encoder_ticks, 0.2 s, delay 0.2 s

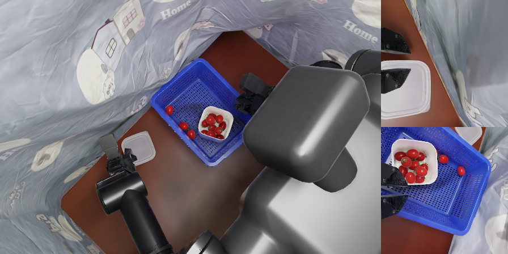R joints 41 -26 9 -143 -18 61 -9, 222 -179 199, 47 15 -87, 35 -94 3, 13. L joints -6 22 -21 -82 10 46 -12, 423 214 53, 42 -20 -89, -43 -90 0, 25. Camera 122 172 1273, 15 -16 -98, -73 -68 0
2514,1753,2153,423,1847,2738,1943,13,1980,2299,1808,1115,2163,2570,1910,25

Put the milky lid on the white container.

2514,1753,2153,423,1847,2738,1943,12,1976,2296,1808,1115,2164,2570,1910,25
